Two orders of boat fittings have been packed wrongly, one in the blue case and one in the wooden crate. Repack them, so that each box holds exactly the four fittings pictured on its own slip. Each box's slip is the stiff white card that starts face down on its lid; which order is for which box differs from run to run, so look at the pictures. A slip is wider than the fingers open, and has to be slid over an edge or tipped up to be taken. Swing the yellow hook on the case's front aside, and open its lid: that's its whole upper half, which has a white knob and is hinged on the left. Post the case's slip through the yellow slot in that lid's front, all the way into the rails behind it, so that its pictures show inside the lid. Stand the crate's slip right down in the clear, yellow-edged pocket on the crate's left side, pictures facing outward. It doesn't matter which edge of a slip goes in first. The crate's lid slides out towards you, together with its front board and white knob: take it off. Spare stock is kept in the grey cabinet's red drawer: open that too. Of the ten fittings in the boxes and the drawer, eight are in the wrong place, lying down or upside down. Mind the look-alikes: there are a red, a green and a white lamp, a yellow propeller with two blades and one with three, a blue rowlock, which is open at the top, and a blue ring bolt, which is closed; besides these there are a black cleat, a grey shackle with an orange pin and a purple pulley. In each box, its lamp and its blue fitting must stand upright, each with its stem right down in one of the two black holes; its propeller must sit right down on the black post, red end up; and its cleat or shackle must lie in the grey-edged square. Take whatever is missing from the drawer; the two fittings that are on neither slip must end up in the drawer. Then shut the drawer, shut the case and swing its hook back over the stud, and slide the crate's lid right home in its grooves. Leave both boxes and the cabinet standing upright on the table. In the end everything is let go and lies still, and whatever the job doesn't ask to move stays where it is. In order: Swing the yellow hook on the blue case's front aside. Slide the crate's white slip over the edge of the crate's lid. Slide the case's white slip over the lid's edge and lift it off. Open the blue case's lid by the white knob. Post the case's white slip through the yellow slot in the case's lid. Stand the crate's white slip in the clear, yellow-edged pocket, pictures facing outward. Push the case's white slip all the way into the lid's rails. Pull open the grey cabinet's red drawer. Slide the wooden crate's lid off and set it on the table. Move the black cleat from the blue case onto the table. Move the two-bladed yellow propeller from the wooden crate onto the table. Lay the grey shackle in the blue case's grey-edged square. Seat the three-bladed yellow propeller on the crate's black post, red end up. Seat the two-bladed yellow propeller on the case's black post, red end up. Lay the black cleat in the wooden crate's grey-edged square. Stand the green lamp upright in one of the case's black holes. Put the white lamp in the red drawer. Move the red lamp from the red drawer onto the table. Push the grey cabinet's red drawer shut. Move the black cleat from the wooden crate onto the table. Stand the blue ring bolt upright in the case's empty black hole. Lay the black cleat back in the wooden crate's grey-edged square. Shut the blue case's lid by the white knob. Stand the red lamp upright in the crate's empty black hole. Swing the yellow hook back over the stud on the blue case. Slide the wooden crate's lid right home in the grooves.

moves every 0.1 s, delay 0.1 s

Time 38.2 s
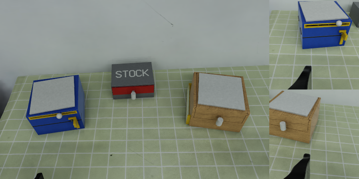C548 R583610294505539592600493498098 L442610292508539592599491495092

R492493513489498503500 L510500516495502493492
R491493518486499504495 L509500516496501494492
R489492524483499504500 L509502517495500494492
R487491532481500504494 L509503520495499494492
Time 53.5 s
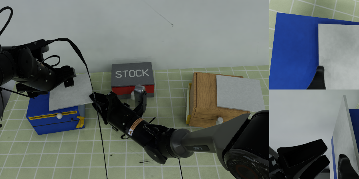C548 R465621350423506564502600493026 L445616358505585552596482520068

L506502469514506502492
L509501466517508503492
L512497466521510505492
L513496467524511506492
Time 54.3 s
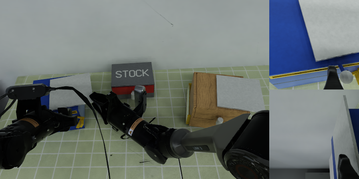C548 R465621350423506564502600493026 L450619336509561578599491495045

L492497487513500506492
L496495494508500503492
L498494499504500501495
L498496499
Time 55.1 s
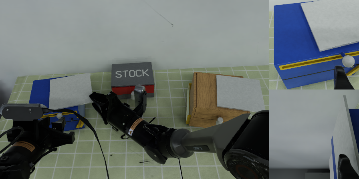C548 R465621350423506564502600493026 L449619331507550586600498493033

hold
hold
hold
R499501506500498500500
R498502513500496500500
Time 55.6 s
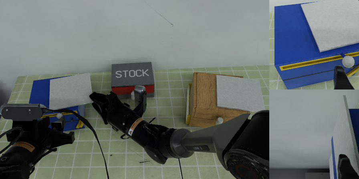C548 R465621350423506564502600493026 L448619331507550586600498493033

R492502517500496500500
R485503516499497499500
R480503514
R479502512
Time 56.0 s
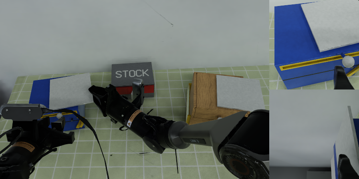C548 R463621356422504562501600495026 L448619331507550586600498493033

R485503506
R491503500
R494504496
R495503496
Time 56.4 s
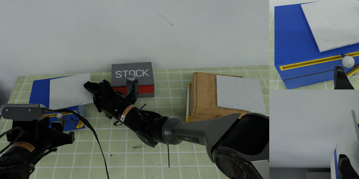C548 R460621360422505562502600494026 L448619331507550586600498493033

R495502496
R496502496
R497502496499499500495
R498501497500499500495
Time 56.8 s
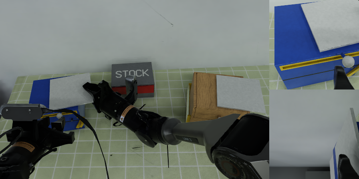C548 R459622359421506562502600494025 L448619331507550586600498493033

R499501499500500500492
R500501500500500500492
R500500500500500500492
R501500500500500500493
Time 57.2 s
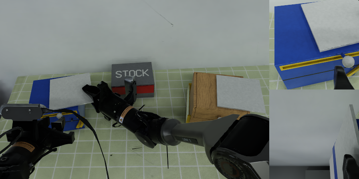C548 R459622359421506561502600493015 L448619331507550586600498493033

R501500500500500500495
R500500500500500500495
R500500500500500500495
hold
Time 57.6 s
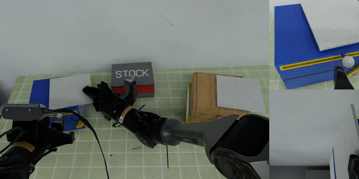C548 R459622359421505561502600494004 L448619331507550586600498493033

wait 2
R501490500500500500506
R501479500
R501481500
R501483500
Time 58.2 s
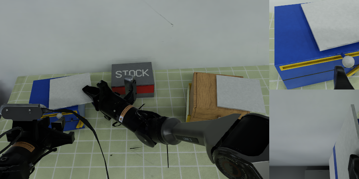C548 R458621359421507561503600493004 L448619331507550586600498493033

R501487500
R501491500
R501492500
R500495500
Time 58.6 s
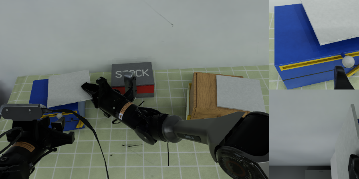C548 R458618359421506561503600493004 L448619331507550586600498493033

R500497500
hold
hold
R515491498498501501500 L500504508
R529482496496502501500 L500508516
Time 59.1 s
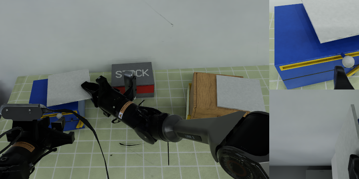C548 R459617358421506561503600493004 L448619331507550586600498493033

R548471492495504502500 L501511522
R562463491494505503500 L502511525
R569462486494506504500 L501507518
R571464481494506505500 L500503510
